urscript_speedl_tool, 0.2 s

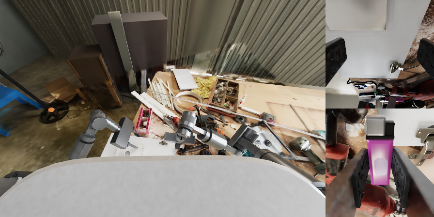R 98 728 285, 3 96 27, -99 -1 13, 22. L -171 723 283, 47 88 -7, 13 1 99, 72. Base. Camera 833, 0 79 61, 100 0 0

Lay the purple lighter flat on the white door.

speedl(in_tool([0.084, 0.086, 0.149, 0.00, -0.02, 0.00]), a=5) # right
rq_move(255) # right
speedl(in_tool([0.000, 0.000, 0.000, 0.00, 0.00, 0.00]), a=5) # left
rq_move(60) # left
set_base([0.000, 0.000, 0.00])
